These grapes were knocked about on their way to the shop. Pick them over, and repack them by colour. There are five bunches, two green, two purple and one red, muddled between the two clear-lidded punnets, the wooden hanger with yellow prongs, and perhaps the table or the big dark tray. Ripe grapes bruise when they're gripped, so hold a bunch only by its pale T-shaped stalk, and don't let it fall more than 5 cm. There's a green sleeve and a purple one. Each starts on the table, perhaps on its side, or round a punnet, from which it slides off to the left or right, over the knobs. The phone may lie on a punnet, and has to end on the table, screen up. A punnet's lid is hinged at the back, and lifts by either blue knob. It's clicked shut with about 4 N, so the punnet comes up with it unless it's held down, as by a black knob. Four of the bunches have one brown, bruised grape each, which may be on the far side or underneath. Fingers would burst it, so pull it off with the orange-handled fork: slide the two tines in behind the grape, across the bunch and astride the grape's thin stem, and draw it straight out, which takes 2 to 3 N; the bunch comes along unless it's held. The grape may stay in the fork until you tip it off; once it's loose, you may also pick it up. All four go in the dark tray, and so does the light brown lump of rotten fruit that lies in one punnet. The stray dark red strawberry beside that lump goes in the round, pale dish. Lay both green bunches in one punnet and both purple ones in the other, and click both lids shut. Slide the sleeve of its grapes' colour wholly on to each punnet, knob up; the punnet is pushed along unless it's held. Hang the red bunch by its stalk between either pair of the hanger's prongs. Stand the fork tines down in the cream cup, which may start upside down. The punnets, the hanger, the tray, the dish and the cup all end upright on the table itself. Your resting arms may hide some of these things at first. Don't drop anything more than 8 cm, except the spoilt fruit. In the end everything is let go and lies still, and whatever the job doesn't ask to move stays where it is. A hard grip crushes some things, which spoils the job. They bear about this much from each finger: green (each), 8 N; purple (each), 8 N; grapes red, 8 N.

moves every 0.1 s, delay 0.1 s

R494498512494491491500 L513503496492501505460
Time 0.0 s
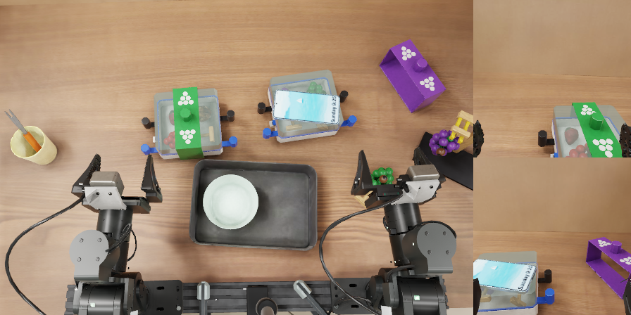C573 R568672307494504600600501506096 L447676306503506600600492497097

R488497524488482483500 L526507492484503509460
R477506531478472476500 L539505487477502513460
R465503531478463474500 L538500486475497516477
R456500532480457472500 L537505487473493518488
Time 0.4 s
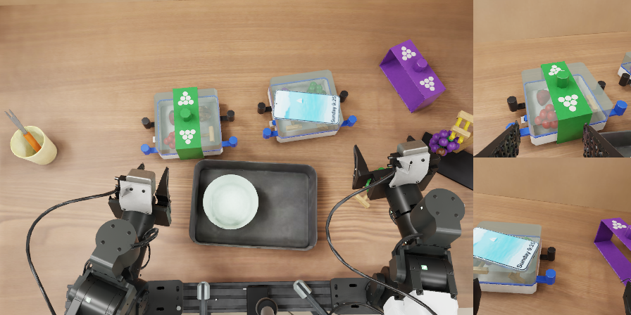C573 R564680316479535591596490526096 L465686299518540590598504479036

R454498533484455471500 L536506490474489517500
R461496536486457470500 L545507489474491513500
R470498539487460468500 L557510486471494509500
R476497541489462470500 L561514486470495507500
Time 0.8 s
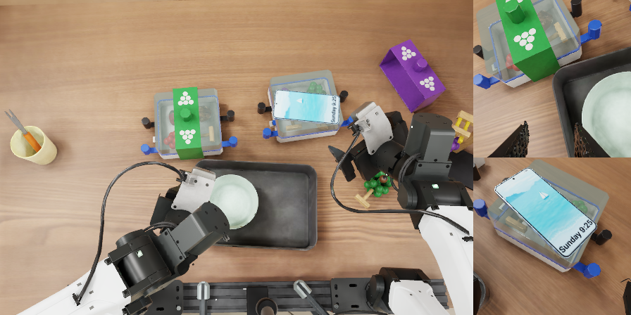C573 R551688324459572556572487569096 L478695291498576565593526473035

R479499542489463471500 L562519485468496507500
R481501541487464473500 L562520484467498507500
R483503543487464474500 L562522482465501508500
R484504544488465475500 L558519482468502506500
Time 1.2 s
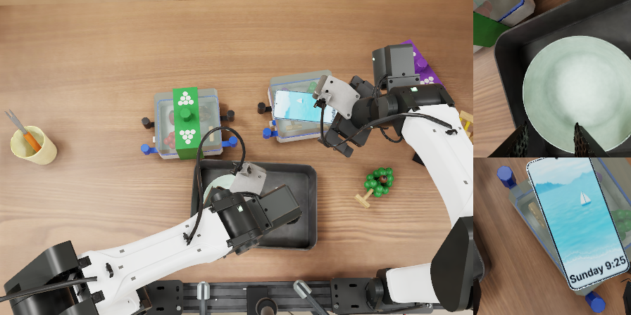C573 R543692333466592517537496593096 L495702286480592533588531465035

R484506544488466476500 L552517482472502504500
R490503533496476484500 L536509487482502500500
R496500524503486491500 L522502492491502497500
R502495512504493496500 L512497495496502497500
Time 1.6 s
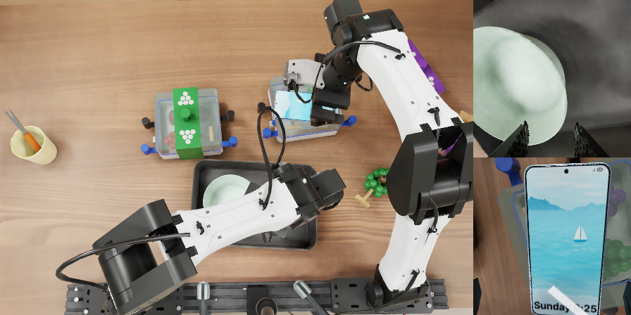C573 R538696341482598496510506599096 L506707281475596511587527458035

R501493510504496498500 L509496498498502498500
R500497508503498499500 L508496500499502498500
R500498507 L508497500
R500499506 L505498500
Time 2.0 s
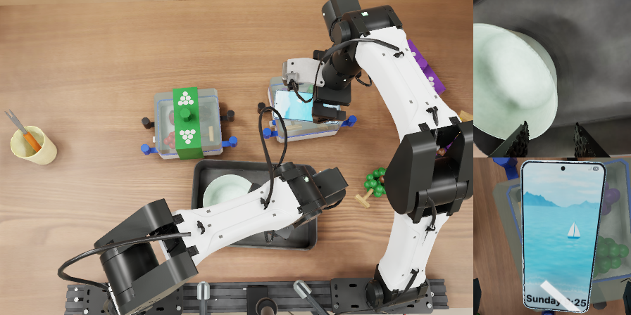C573 R539694342483599499508503600096 L507706281477597509587525458035

R499499504 L503500500
hold
hold
hold
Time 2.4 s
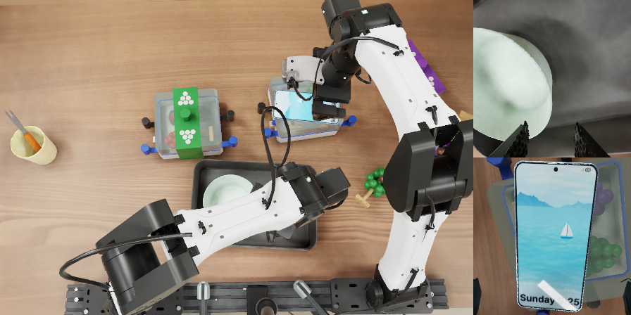C573 R539694343483599500507502600096 L508706281477597509587525456035

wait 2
R498512498499502500500 L493510503501500501500
R496521496498504500500 L488518505501499502500
R496529492496506499500 L482524505501499504500
R496530487494506499500 L478524505500499505500
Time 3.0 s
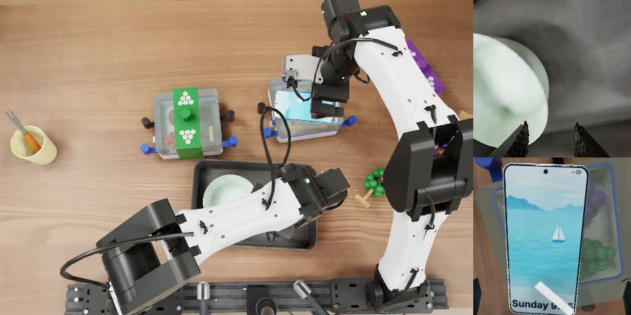C573 R538697345483599501509500600096 L508710281478597510586524456035

R497522489495505499500 L481517506501498505500
R497519491496504499500 L484514506501498504500
R497518493497503499500 L488514506502499503500
R497519492497503499500 L487515505502499503500
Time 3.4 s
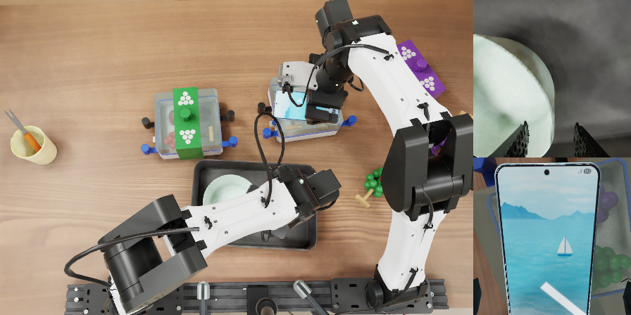C573 R537702344483599501512501599096 L506714282477597510586525456035

R498517491496503499500 L486513504501499504500
R498514492497502499500 L489510503501499503500
R497512495498500500500 L493509502501499501500
R497511495 L496508501500500501500
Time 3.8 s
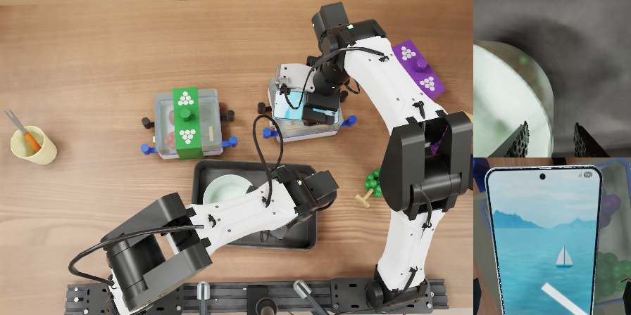C573 R536704345483599502513500599096 L506716282477597510586525456035

R497511495498499500500 L496508499500500501500
R497510495 L495507499
R498508494 L494506500
R498508493 L493505499
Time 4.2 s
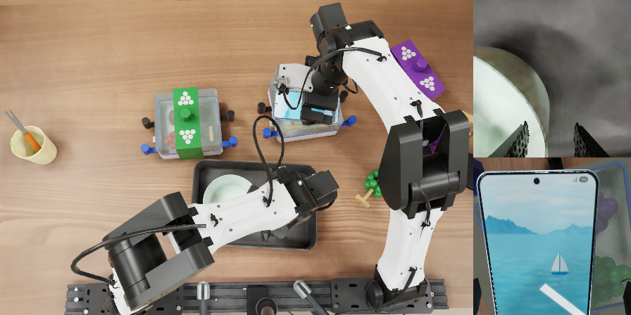C573 R536705345483599502513500599096 L506717283478597510586524456035

R499508493 L493505499
R498508493 L493505499
R498508493 L493505499
R499506493498500500495 L494505499499499501495
R500504495498500500495 L496503500500499501495
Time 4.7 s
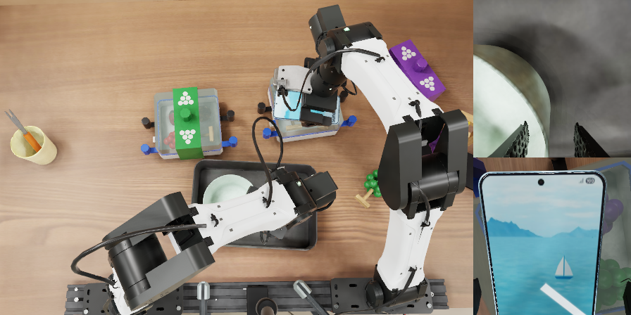C573 R535706344483599501512501599094 L505718282477597510586525456032

R500501497499500500490 L498501500500500501490
R500500498499500500490 L499501500500500500490
R500500498499500500490 L499501501500500500490
R500500498499500500490 L499500500500500500490
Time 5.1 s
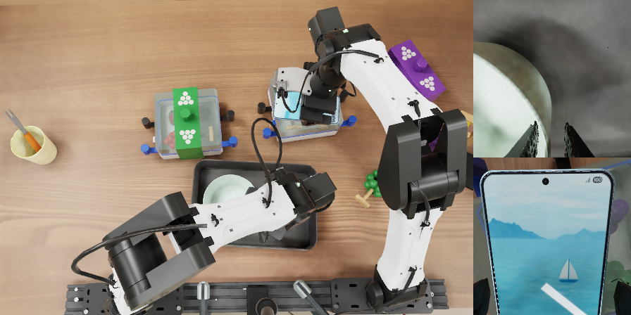C573 R535707344484599501512501599080 L505718282477597510586525456019

R500500499500500500490 L499500501500500500491
R500500499500500500490 L500500501500500500493
R500500499499500500490 L500500501500500500495
R500500499499500500490 L500499501500500500495
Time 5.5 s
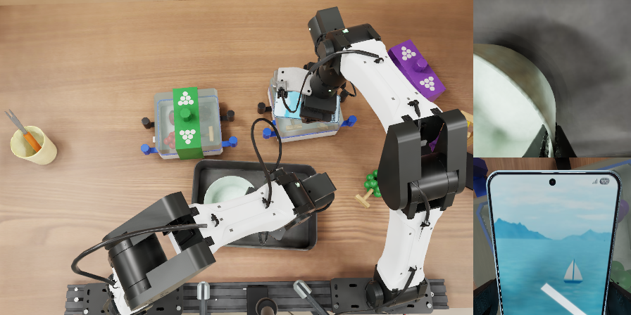C573 R535707344484599501512501599071 L505718282477597510586525456005

R500500499500500500495
R499500499500500500495
R500500499500500500495
R500500499500500500505 L500500500500500500505
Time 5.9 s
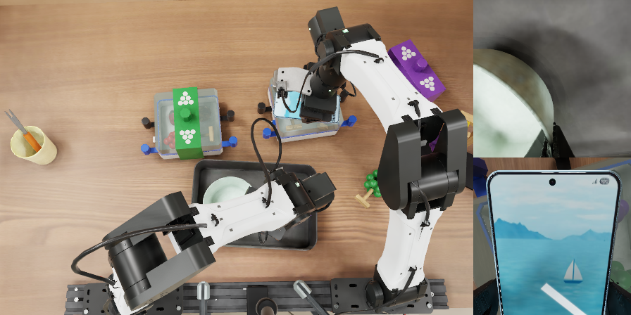C573 R535707344484599501512501599071 L505718282477597510586525456005

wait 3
R500477502502501501500 L507476501502500497500
R501453505505501502500 L513451502503500495500
R515454496505507501500 L518437503504500492500
R526457497510513502500 L523432504506500489500
R544466479510520502500 L495448500504496493500
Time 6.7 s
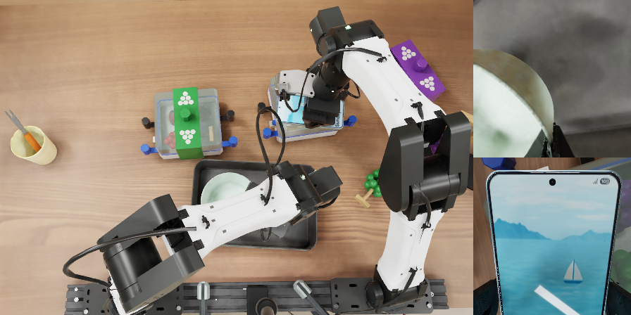C573 R538702338485599496515506599071 L506705282476597509586526456005

R559476466509525501500 L469466498502492497500
R563481457507526501500 L443485500502488498500
R561483454507526500500 L428500504503486498500
R558485453507524500500 L421506503504486498500
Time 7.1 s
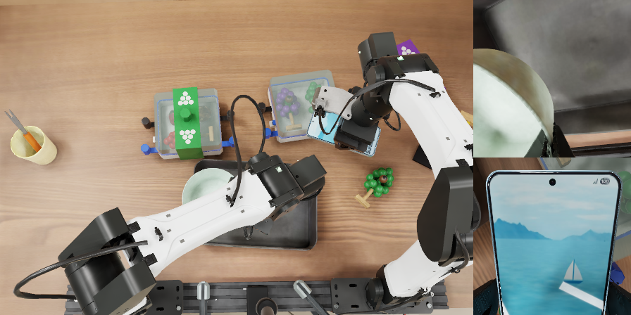C573 R558700321484599501541506591071 L490700282475597507590525466005

R558487453507522499500 L420506501504487499500
R556489452506522500500 L418505500504487501500
R554490450505521501500 L419505500504488501500
R555498454507520500500 L422506500504490501500
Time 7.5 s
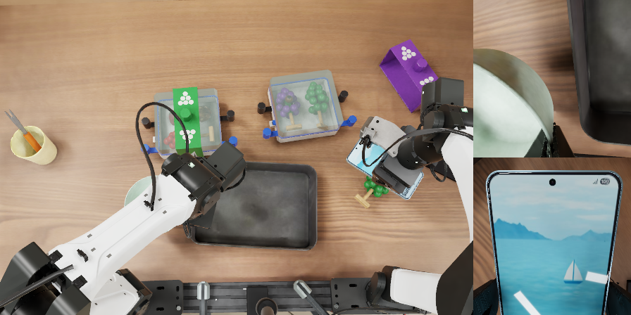C573 R577699302485599505565506576071 L462703282475597503596525486005

R555505460509519499500 L425505500503492501500
R552520462507517499500 L443508500502496502500
R550530463505515499500 L459512501500500502500
R541530469504510499500 L480520499498504502500
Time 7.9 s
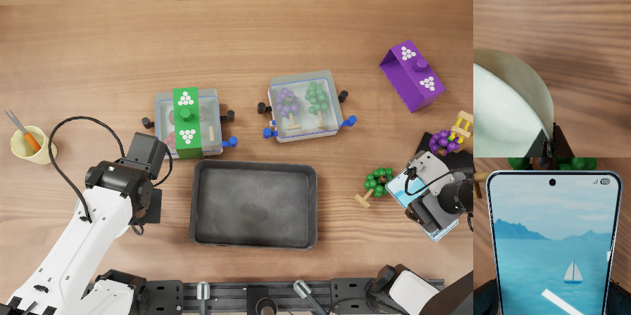C573 R595707286487598511583505555071 L442707282475597501597525501005

R535525477503507499500 L492526497496505502500
R522521490503502498500 L498524496496505502500
R513520499504499498500 L498519497498502501500
R507517503503498498500 L500514500501501500500
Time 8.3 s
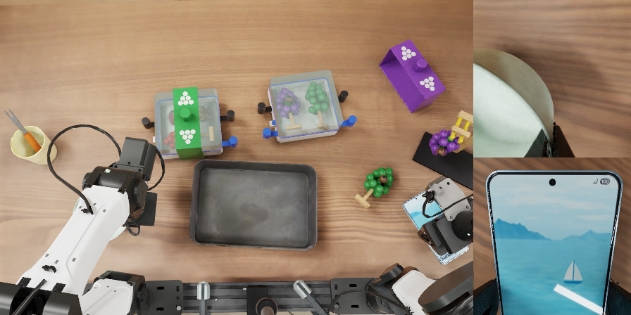C573 R602717279488598513587504549071 L440715281475597499597525497005

R507514504503499499500 L502514500501501499500
R507511505502499498500 L502509499
R507510506501498497500 L502504498
R507504505501498497500 L502501499
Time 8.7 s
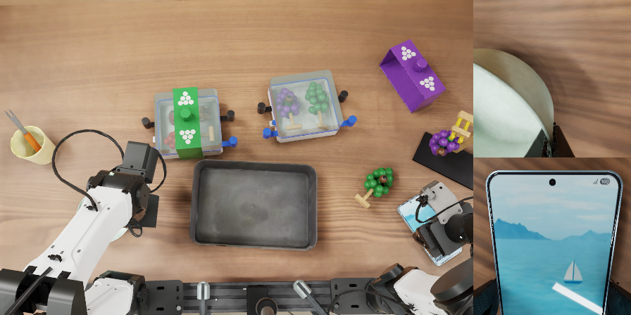C573 R602723279487598513586505550071 L440718281475597499597525496005

R507500504501499497500 L502501500
R508497504502499497500 L502501500
R508497504502499497500 L502501500
R508497504501499497514 L502500500500500499526
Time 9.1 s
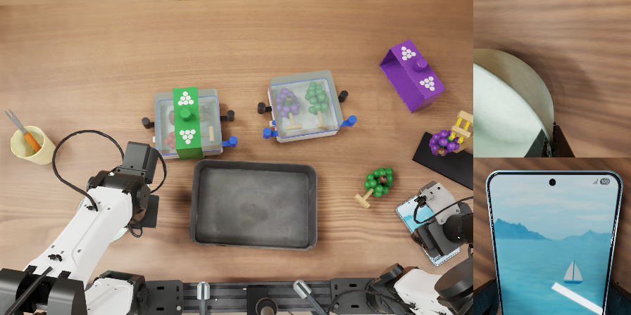C573 R602724279487598512586505551071 L440718281475597499597525496005

R508497504502499497514 L502500500500500499526
R507497504501500497508 L501499501500500499515
R506498503
R505498502
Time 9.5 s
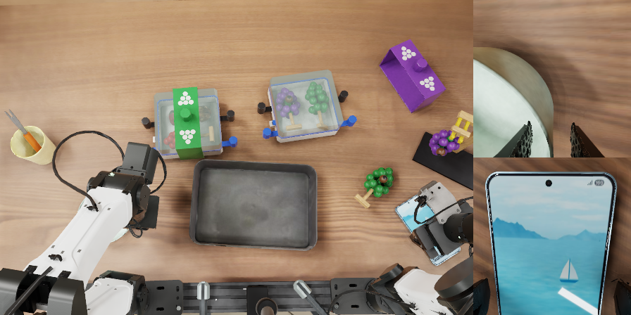C573 R602724280488598513586503551083 L440719281475597499597525496030

R505498502
R504498502
R504498502
R504498502
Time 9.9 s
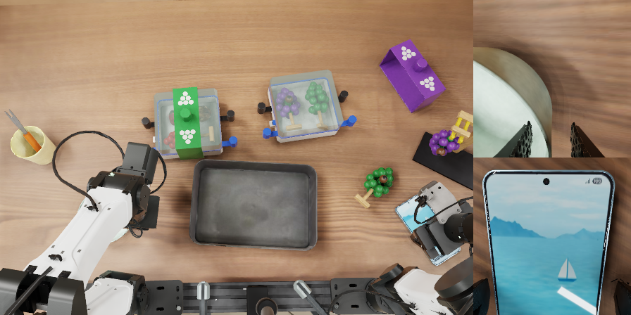C573 R603724280489599513586503551083 L441719281476597499597524496030

R503498502
R502498502
R501498501
R501499501 L500499502
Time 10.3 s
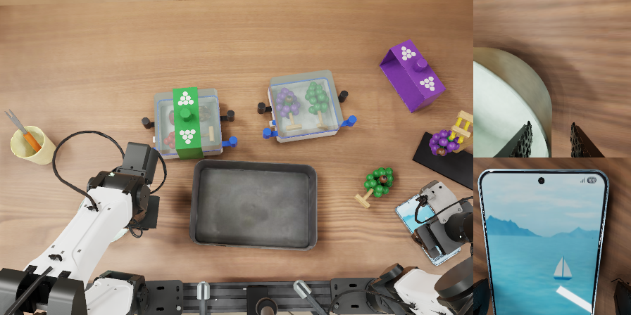C573 R603724280490599513586502551083 L441718281476597499597524496030

L500499502
hold
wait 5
R501477503502499498507 L506479504503500499500
R503456506503499497507 L512457508505500499500
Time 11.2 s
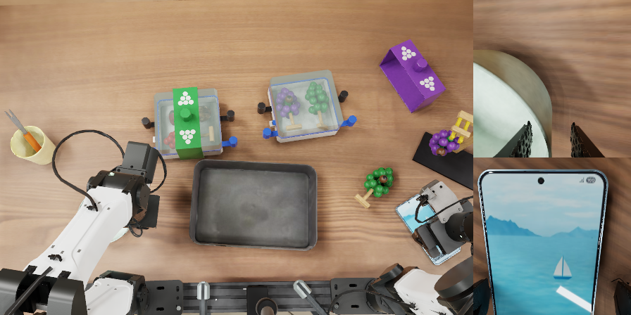C573 R603722280489599513586503551087 L441717280475597497597524495030

R488441518506495498490 L519441523511506495524
R470440526507491501490 L524436533515511491524
R449447531506487505490 L525447549518517486511
R441451535506486508490 L527458563520522484500
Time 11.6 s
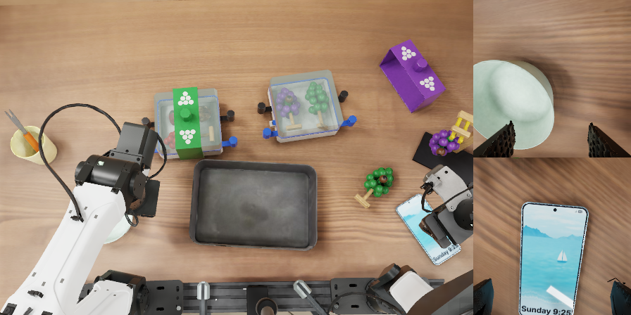C573 R595702286490598516579499562077 L446697291483598513598518490054

R434464538503486510490 L530479570520529482500
R430476538500486512490 L533497568519534482500
R426490541499485512490 L537507564518537482500
R425499544499485511490 L540506562519539482500
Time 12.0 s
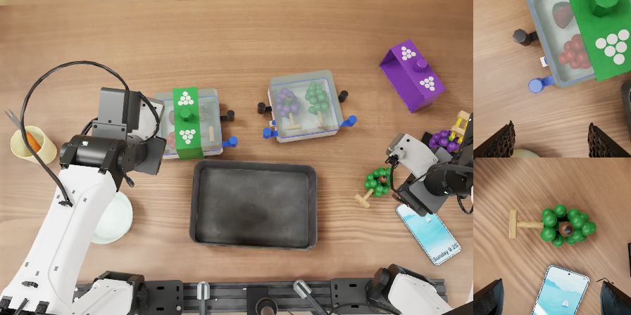C573 R573691300479597515561501579060 L454692319508590543594507468054

R424502544500485511490 L538506550516535483500
R424501542500485511490 L536502541514531485500
R423502538499483510492 L530500517508522489500
R423504538498481509500 L525501498503514493500
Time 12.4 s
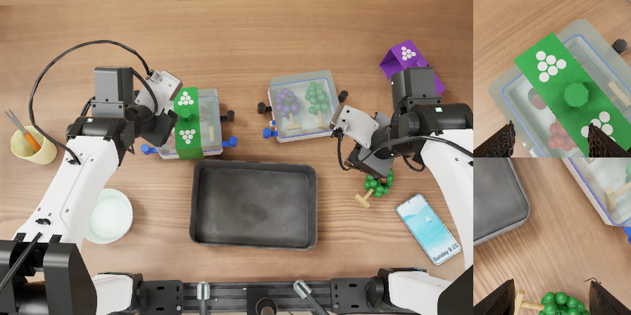C573 R547690316469594513541501591046 L463694335534580550582501442054

R424507536498479509500 L517500492500508496500
R425510537499477508500 L510501493500504497500
R430517535499478507500 L509502494500503498500
R434524534499479507500 L508502494500503498500
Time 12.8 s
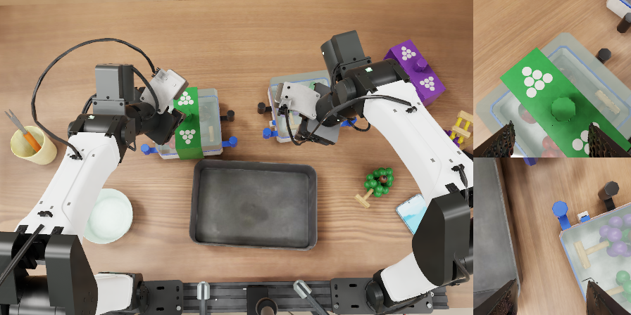C573 R522692329461592506518502598045 L465694335537579549580500439054

R442532531499481506500 L508502494500503498500
R446537530499482505500 L508502494499503498500
R453536525499483505500 L506502494
R458533521499485505500 L503501496
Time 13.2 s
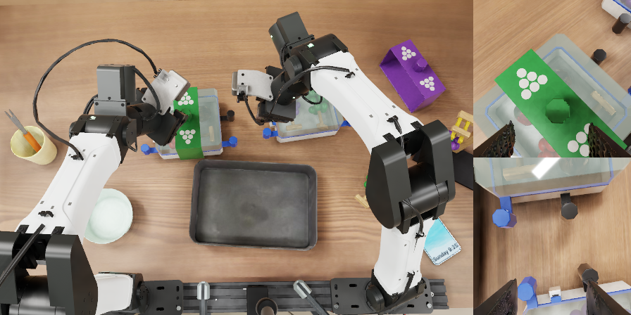C573 R504701341457590500500501600045 L466694334539578548578499438054

R475523510498489504500 L502501497
R488514501498493503500
R496508496497496502500
R498507496497497502500
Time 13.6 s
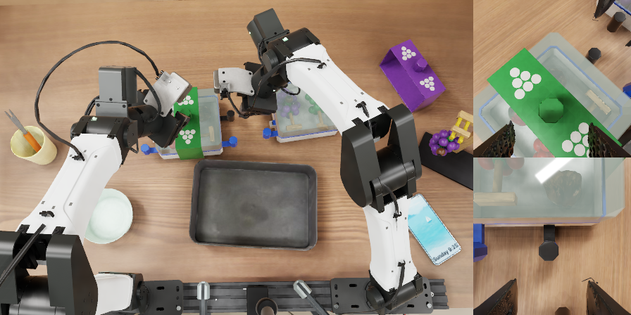C573 R498705344456590497493499600045 L467695333540578547578498437054

R498508496497498501500
R498509496497498501500
R499509496497498501500
R499508497497499500500
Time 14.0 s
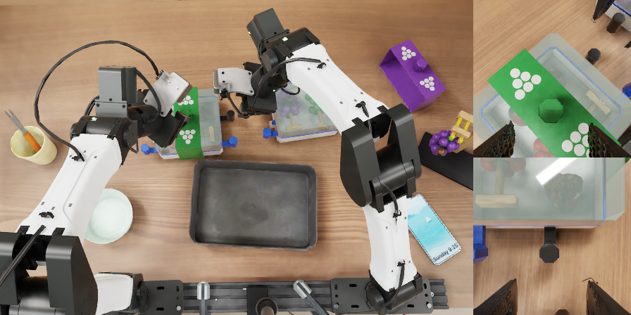C573 R498706344455589496492500600045 L467694333540578547578498437054

R500504498
hold
hold
hold
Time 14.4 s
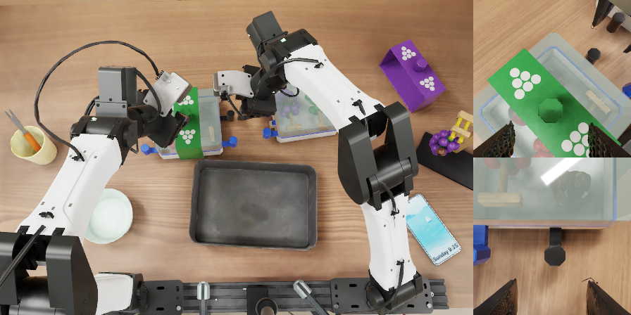C573 R498707343455589494491502600045 L467695333540578547578498437054

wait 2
R497510499 L502510503
R494519497499501499500 L504518505499499501500
R494526494498502498500 L505524505
R496530489495502496500 L504529504495498501500
R500526489495503496500 L500526502494497501500
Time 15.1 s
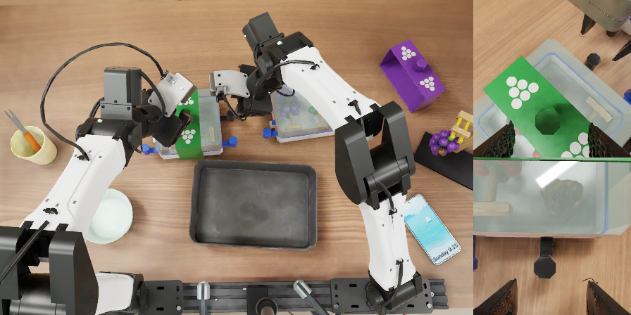C573 R495710344454588495490500600045 L469697335541577548577500436054

R501523492496503496500 L500522504495497501500
R502521493497503496500 L500519505497497501500
R501521494497502496500 L500520505497498501500
R502521493497502496500 L499519503497497501500
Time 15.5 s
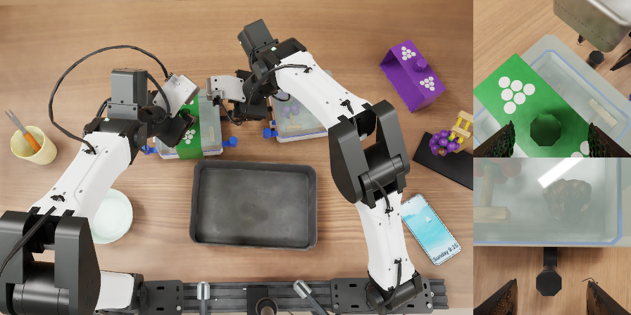C573 R493713343454588495491501600045 L470701336541578548577499436054

R501518495498501497500 L499516504497497501500
R500513497499501498500 L500514504498498500500
R498512497499500499500 L500512506
R498511497 L499512505
